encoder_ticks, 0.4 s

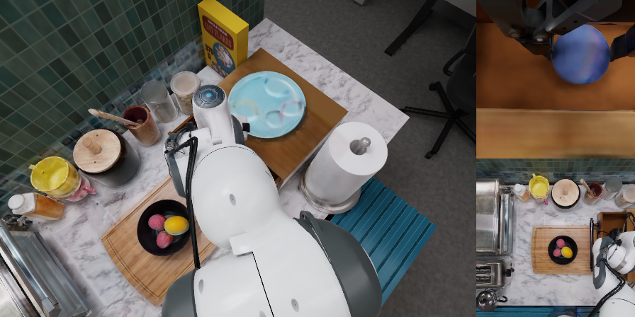R joints -15 22 -14 -123 7 144 58, 506 -267 56, 0 0 -100, 100 1 0, 77. Camera 226 -72 943, 25 -25 -93, -72 -69 0
1882,2295,1893,651,2123,3683,2713,77

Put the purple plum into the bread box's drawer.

1879,2299,1897,660,2123,3677,2713,37
